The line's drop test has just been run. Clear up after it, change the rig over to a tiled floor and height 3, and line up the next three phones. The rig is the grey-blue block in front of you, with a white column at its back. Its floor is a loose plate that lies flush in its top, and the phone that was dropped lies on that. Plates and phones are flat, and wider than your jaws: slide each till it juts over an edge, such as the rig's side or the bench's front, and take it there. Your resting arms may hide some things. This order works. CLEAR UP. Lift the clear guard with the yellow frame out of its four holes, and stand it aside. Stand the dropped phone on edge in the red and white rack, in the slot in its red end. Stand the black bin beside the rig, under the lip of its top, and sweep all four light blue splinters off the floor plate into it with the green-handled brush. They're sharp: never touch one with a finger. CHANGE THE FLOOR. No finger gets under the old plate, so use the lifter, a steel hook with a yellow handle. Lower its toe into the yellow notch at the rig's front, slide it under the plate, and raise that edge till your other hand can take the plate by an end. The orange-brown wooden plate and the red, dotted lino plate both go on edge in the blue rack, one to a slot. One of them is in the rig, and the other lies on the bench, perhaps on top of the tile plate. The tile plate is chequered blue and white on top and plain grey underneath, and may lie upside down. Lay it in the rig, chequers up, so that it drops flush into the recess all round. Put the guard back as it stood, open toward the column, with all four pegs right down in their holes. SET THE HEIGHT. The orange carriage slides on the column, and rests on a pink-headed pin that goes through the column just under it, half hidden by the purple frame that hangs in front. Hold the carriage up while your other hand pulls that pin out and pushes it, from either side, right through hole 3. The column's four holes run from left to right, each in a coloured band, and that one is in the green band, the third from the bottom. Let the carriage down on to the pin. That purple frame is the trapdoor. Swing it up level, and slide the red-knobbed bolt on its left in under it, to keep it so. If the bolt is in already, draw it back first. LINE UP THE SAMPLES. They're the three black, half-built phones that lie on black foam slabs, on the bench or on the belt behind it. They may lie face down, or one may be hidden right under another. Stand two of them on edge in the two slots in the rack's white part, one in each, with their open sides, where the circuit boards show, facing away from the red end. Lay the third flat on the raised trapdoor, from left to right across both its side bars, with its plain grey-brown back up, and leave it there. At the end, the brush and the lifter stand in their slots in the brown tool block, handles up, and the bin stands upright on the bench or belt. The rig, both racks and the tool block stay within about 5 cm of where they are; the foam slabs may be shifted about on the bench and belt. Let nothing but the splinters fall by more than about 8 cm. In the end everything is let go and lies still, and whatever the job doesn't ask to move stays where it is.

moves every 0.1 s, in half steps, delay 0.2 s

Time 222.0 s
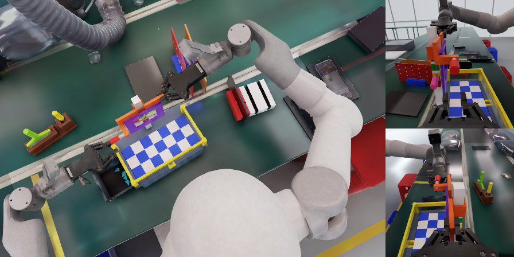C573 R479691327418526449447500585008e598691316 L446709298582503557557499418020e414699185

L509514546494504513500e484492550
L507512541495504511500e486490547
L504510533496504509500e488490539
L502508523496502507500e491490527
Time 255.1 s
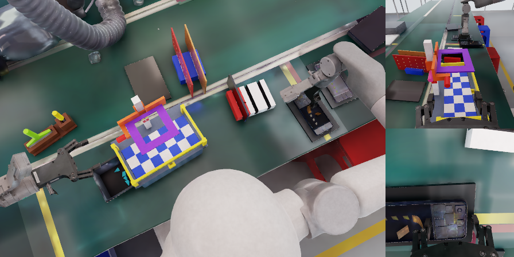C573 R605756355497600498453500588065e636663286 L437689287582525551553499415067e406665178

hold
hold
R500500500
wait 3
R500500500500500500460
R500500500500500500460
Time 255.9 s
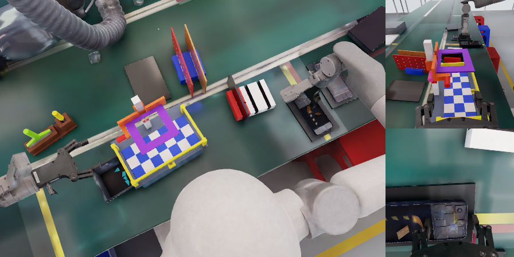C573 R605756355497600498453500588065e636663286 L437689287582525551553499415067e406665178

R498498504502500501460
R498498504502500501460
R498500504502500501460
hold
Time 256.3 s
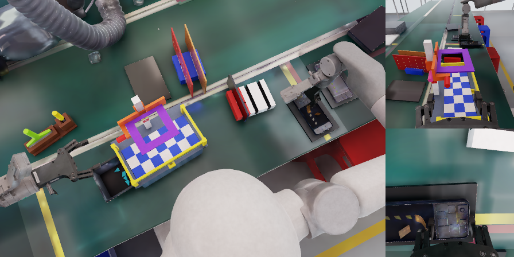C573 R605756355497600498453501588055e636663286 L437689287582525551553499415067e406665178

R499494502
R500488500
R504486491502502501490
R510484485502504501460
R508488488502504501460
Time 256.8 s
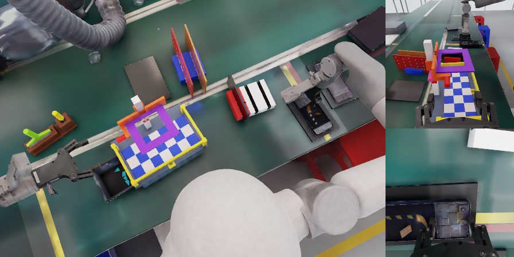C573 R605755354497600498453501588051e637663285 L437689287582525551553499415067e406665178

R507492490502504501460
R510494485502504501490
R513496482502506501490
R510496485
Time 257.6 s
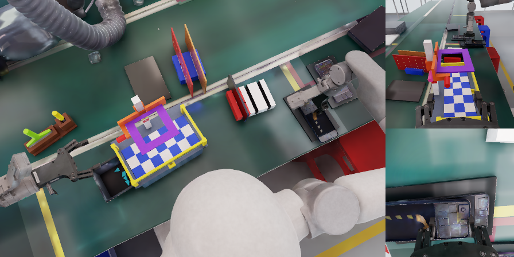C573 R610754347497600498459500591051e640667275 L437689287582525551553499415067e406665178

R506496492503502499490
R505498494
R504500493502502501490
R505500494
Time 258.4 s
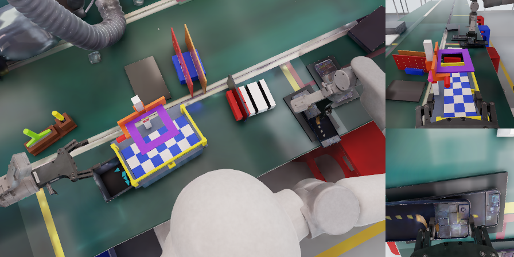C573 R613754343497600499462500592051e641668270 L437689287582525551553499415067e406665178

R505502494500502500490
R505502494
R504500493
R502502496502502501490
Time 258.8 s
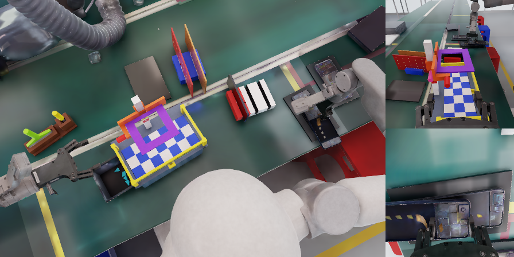C573 R613754342497600498463500593051e642668269 L437689287582525551553499415067e406665178

R501506498
R501508498
R501504498
hold
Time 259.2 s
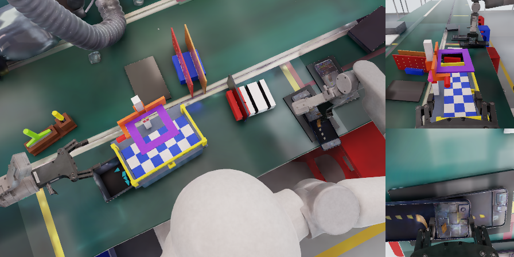C573 R614755341496600499464500593051e642669268 L437689287582525551553499415067e406665178

hold
hold
R500502500501500498514
R500502500501500498512
R500500500500500500510
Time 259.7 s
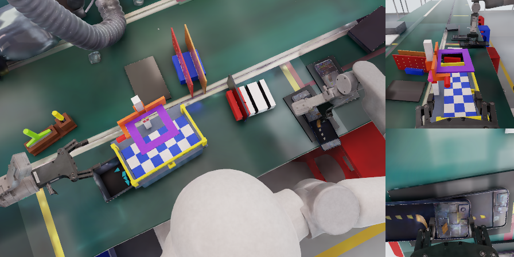C573 R614755341496600499464500593052e642669268 L437689287582525551553499415067e406665178

hold
hold
hold
hold
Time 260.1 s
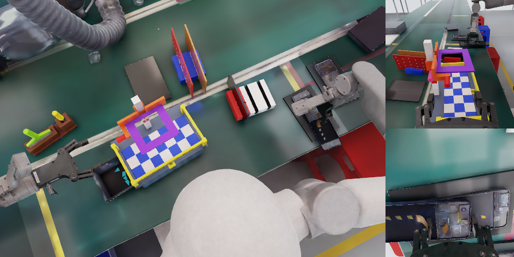C573 R614756341497600499464500593062e642669267 L437689287582525551553499415067e406665178

R499478502
R500456500
R500458496516498503500
R503474484531498504500
R506482474537500507500
R504482473537498507500
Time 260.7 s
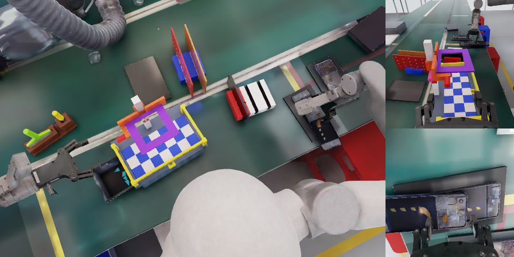C573 R614749340496600506463493593062e642670260 L437689287582525551553499415067e406665178

R507482472537498507500
R507482472537500507500
R507480472537500507500
R505480471537500507500e431552386
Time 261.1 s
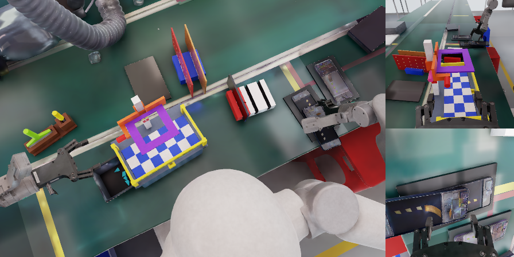C573 R616745336491594533462466586062e638676235 L437689287582525551553499415067e406665178

R507482472535500506500e417562393
R502480479538500509500
R504480478538500509500
R506482474536500509500
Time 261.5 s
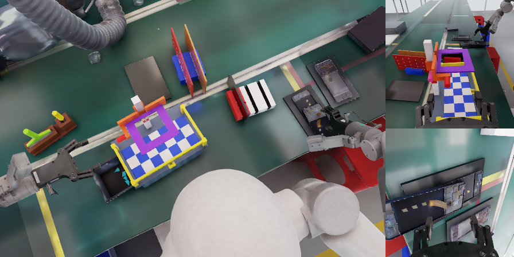C573 R617741330487582556463443573062e625684213 L437689287582525551553499415067e406665178

R506482474537500507500e405536443
R506482474536500509500e409532454
R508482475538502509500
R510484476537502507500
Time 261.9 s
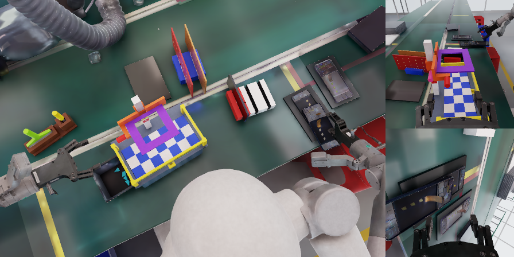C573 R618737325481563576465424554062e607690199 L437689287582525551553499415067e406665178

R507492486522502506500e475492483 Le501500498
R504498497505502503500e517464488 Le501500498
R502496487513498502500
R501492489514498503500e495484491 Le501500498
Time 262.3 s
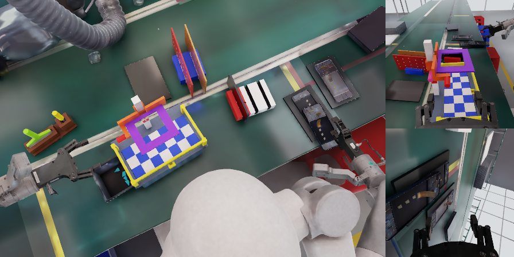C573 R619734322480545587469413538062e596693195 L437689287582525551553499415067e406665178

R505502494e511474492 Le501498498
R502494487514498503500
R501494489514498503500
R503502495e495498497
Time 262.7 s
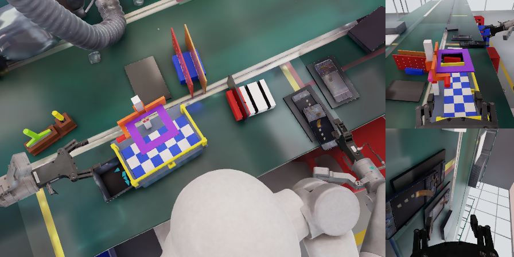C573 R620732320478538590470410530062e597688193 L437689287582525551553499415067e406665178

R499498502e505494498
hold
hold
R500502500e500502500
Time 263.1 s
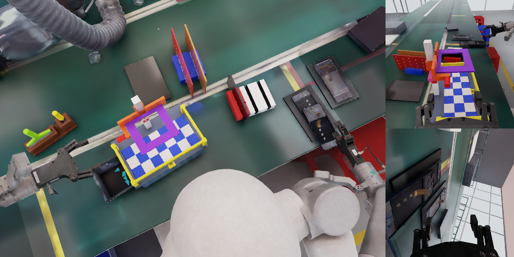C573 R620732319478534591471408527062e596688192 L437689287582525551553499415067e406665178

R503504499505500503500e504500502
R505510494508498506500e509500504
R508518488509496509500e514500507
R511524483510496512500e519500507
R511528477509496513500e522498509
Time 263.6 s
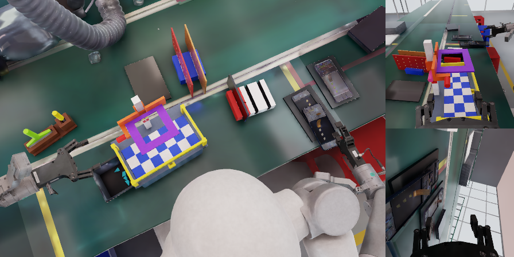C573 R621733318476529593473406522062e597688193 L437689287582525551553499415067e406665178

R510530469511494514500e524498510
R511530463510494516500e525498512
R512530457510494516500e525498512
R512528452510494516500e525498512
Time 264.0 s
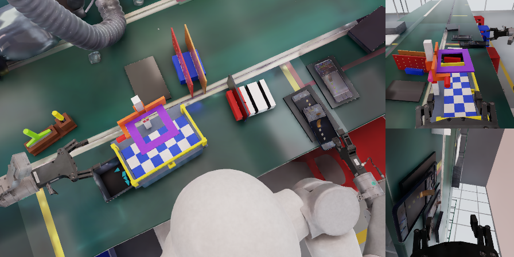C573 R622737313470517594482402512062e601688195 L437689287582525551553499415067e406665178

R512526452508494515500e523498511
R512520452506496514500e522496511
R510516456505496513500e518496509
R509514460504496511500e516498508
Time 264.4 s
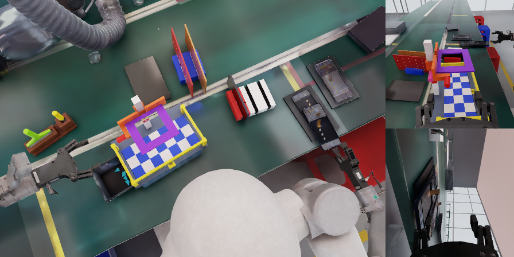C573 R625741304465506593493400503062e605688197 L437689287582525551553499415067e406665178

R508510470503498508500e513498506
R504506482e507498504
R502504492e504498502
R500502496
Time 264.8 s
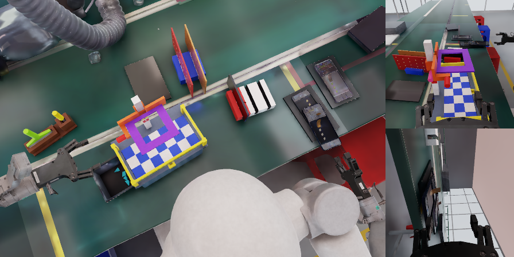C573 R626743297463500593500400500062e608688199 L437689287582525551553499415067e406665178

hold
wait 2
R490530526e504526515
R468578580e507574546
R457582602e503588557
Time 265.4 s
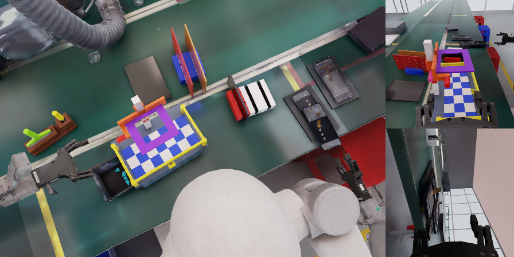C573 R626744297463501593500400501062e608689200 L437689287582525551553499415067e406665178

R471538564e500552536
R493508519
hold
hold
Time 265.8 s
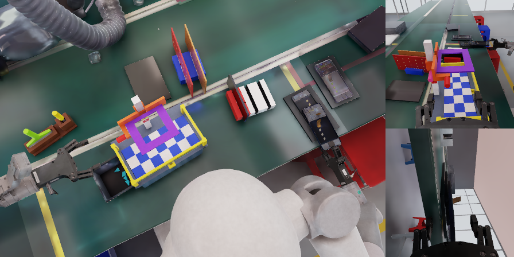C573 R621755310463500593500400501062e609699206 L437689287582525551553499415067e406665178

hold
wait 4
R500498500500500500460
R500494500500500500460
R500494500500500500460
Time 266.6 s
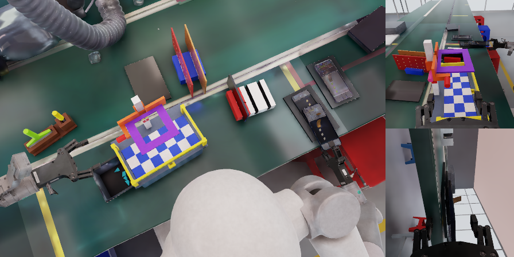C573 R621756310463500593500400500057e609699206 L437689287582525551553499415067e406665178

R501498498500500500468
R501500498500500500480
R501500498500500500494
R501500498500500500493
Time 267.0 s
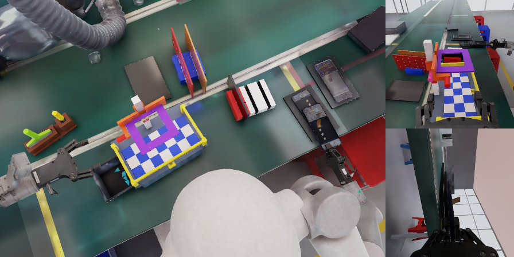C573 R621755311462500593500400500007e609699206 L437689287582525551553499415067e406665178

R501500498500500500493
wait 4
R500478500
R500456500
R482450509495500515493
R464460518487500531493
R452464521487500536493e509466486
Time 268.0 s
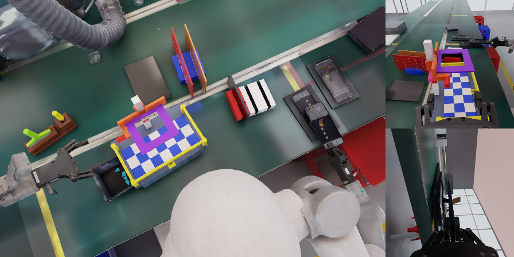C573 R620750311463500593502400501007e609696204 L437689287582525551553499415067e406665178

R452464521487500536493e520458490
R448470519484496537493
R448466519486496538493
R448466519487498536493
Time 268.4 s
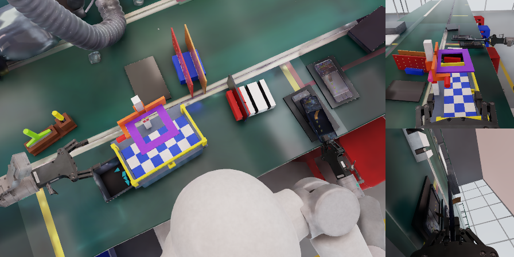C573 R613743315464500593528405511007e610690201 L437689287582525551553499415067e406665178

R448466519485498535493
R450466520484498537493
R448468519484498537493
R448468519485498535493
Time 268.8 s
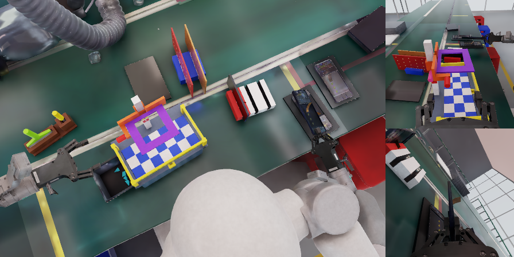C573 R604736320464499593553417520007e613683201 L437689287582525551553499415067e406665178

R448468519487498536493e508482502
R448468519486498538493e503490499
R451464523486500538493
R467478513492498521493
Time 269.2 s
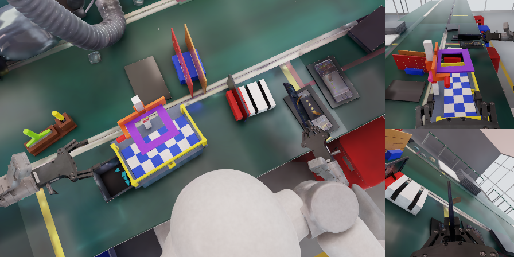C573 R594729324464500593572437528007e618677202 L437689287582525551553499415067e406665178

R484494501497498505493e498500499
Re492504494
hold
R498496504
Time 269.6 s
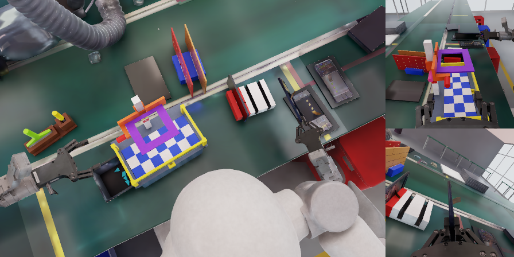C573 R589726326464500593579448531007e619676203 L437689287582525551553499415067e406665178

R498496504
hold
hold
hold
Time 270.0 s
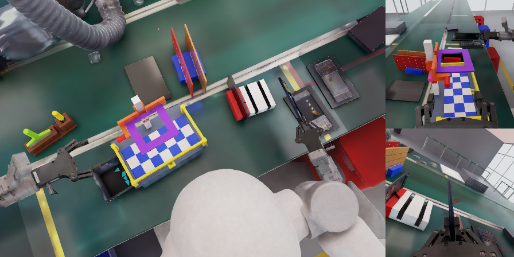C573 R589726326464500593580448531007e619676203 L437689287582525551553499415067e406665178

R488504510497502510493e502514505
R457516533493506532493e506546521
R411528555484504555493e511580541
R375532561478498567493e510596556
R365526550476492562493e505588558
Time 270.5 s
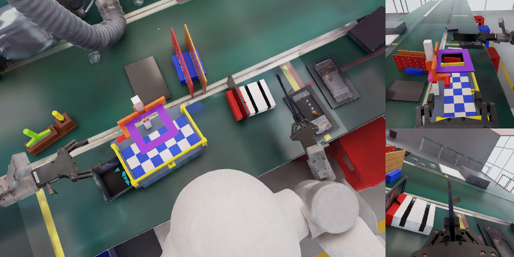C573 R584729331468499595588463530007e619682205 L437689287582525551553499415067e406665178

R397512530484492541493e501560543
R449500513494494517493e501526521
R488500503
hold
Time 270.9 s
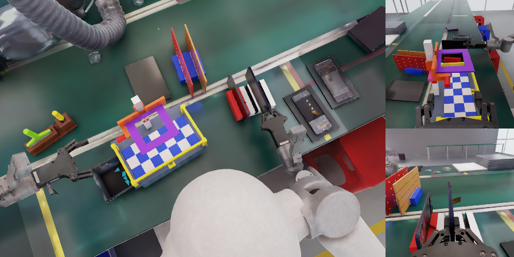C573 R563734339465500594594500535007e620696214 L437689287582525551553499415067e406665178

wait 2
R496504498e496506500
R491514500500502500493e489514499
R491518500e487518500
R494510499e493510501
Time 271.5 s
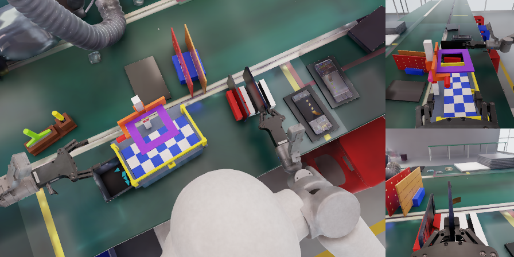C573 R562734339464500593593500536007e620697215 L437689287582525551553499415067e406665178

hold
hold
hold
hold
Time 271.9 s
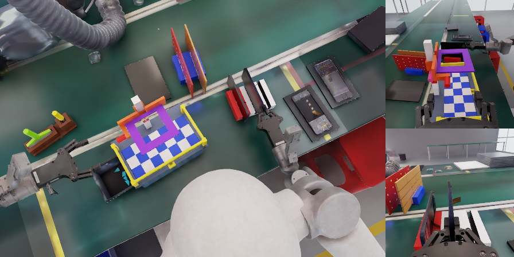C573 R561736339465500594594501535007e619698215 L437689287582525551553499415067e406665178

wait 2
R500502500
R500506500
R500510500
R500510500
R500510500
R500510500
R500506500
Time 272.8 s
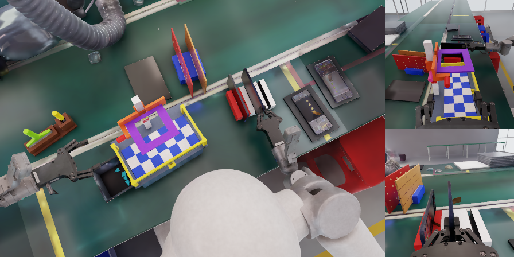C573 R561737339465500594594501535007e618699215 L437689287582525551553499415067e406665178

R500506500
R500508500
R500510500
R500510500
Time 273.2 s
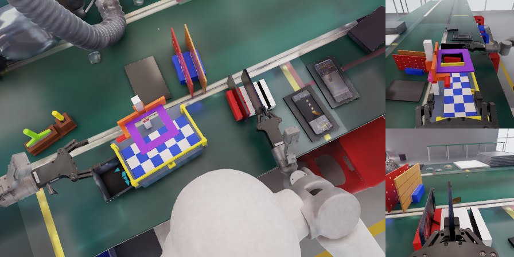C573 R561739339465500594594501535007e618700215 L437689287582525551553499415067e406665178

R500508500
R498508499
R498508499
R500510500
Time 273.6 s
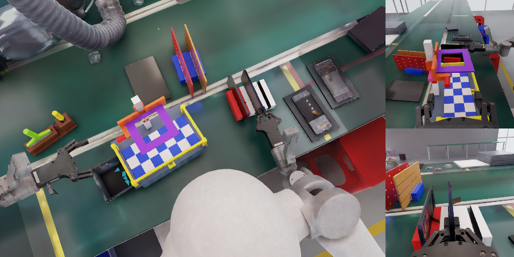C573 R561740339465500594594501535007e618701216 L437689287582525551553499415067e406665178

R500510500
R500508500
R500506500
R500508500
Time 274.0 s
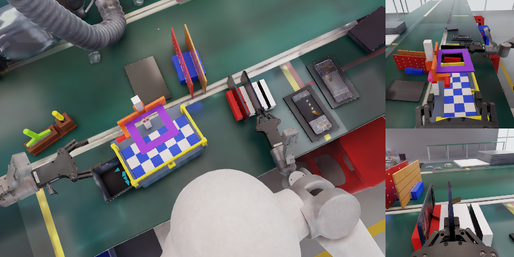C573 R561742339465500594594501535007e617702216 L437689287582525551553499415067e406665178

R498510499
R499510497
R501506498
R500508500
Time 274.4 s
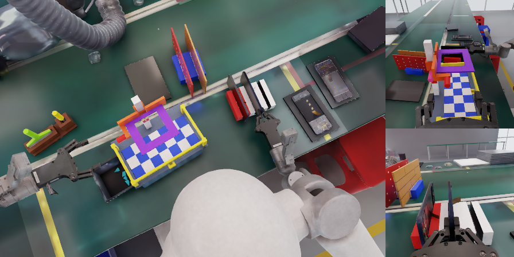C573 R561743339465500594594501535007e617702216 L437689287582525551553499415067e406665178

R500508500
R500510500
R500512500
R500512500
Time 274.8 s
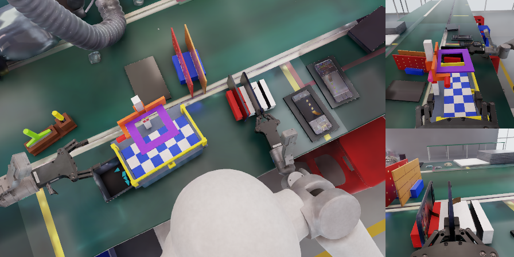C573 R561744339465500594594501535007e616703217 L437689287582525551553499415067e406665178

R501512498
R500500500500500500493
hold
R500500500
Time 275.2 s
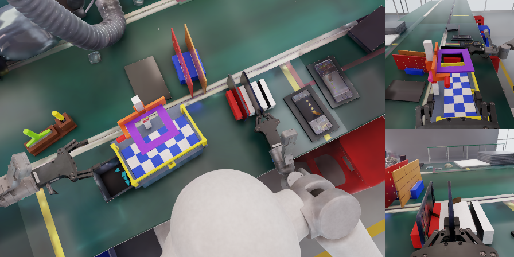C573 R561744340465499594594501535007e616703217 L437689287582525551553499415067e406665178

hold
R501500498500500500540
R501500498500500500540
R501500498500500500540
R501502498500500500533
R501502498500500500519
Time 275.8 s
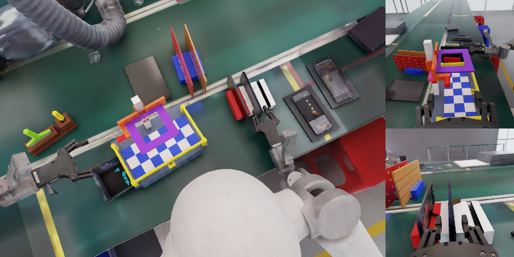C573 R561744340465499594594501535040e616703217 L437689287582525551553499415067e406665178

R500502500500500500510
hold
hold
hold
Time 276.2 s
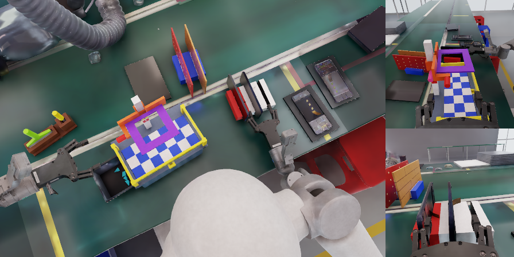C573 R561744340465499594594501535066e616703216 L437689287582525551553499415067e406665178

hold
R507470481
R514440462
R524450469497490488500
R526476488495478478500
R526484497496474471500
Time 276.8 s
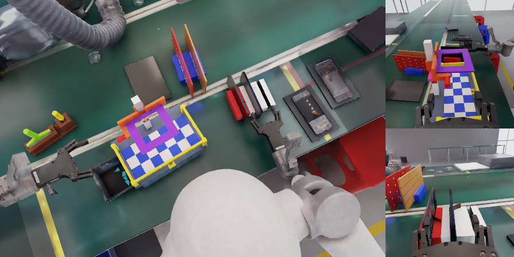C573 R563737335464499593593500536066e619696214 L437689287582525551553499415067e406665178

R526484497496474471500
R526484497496474471500
R526484497496474471500
R526484497496474471500e510454498
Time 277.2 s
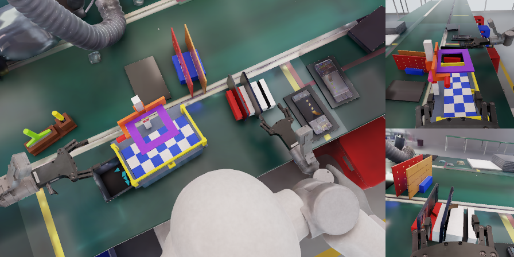C573 R568733334449509585584485552066e629683217 L437689287582525551553499415067e406665178

R527484495494474471500e499470488
R533478501497476474500
R529480501497476474500
R529484501496474471500e503486504
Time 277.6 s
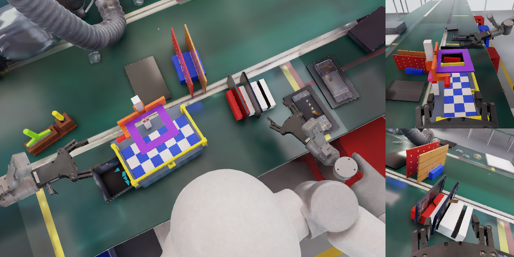C573 R573730333436524573568471568066e632673218 L437689287582525551553499415067e406665178

R528484498496474471500e499502497
R531476504500476473500
R530478503500476473500
R528482502498476472500e509508518
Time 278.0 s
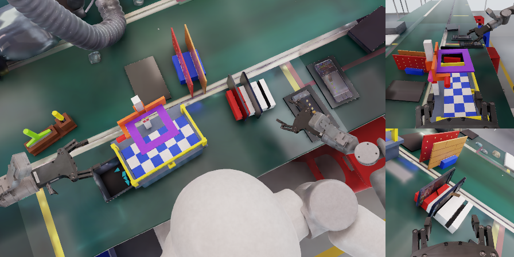C573 R578727332430539559547462580066e633670220 L437689287582525551553499415067e406665178

R529484501495474473500e507522517
R528474507499476475500
R528476507500476473500
R514488503499484484500e508510520
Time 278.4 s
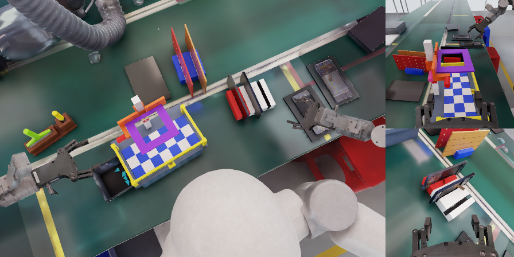C573 R583724332429554545523458588066e635670224 L437689287582525551553499415067e406665178

R505496504500496496500e500520504
R497496505
hold
hold
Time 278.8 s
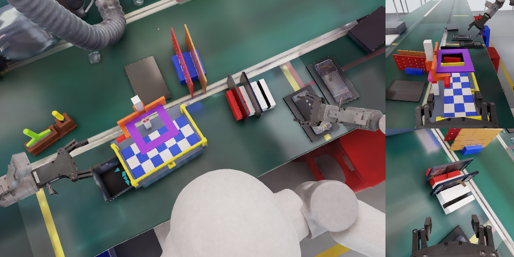C573 R586722332430561538511457590066e637670227 L437689287582525551553499415067e406665178

R501510498498496495500e504500506
R512540493492488480500e511496523
R531574486485478462500e518490545
R552594481481472448500e522486564
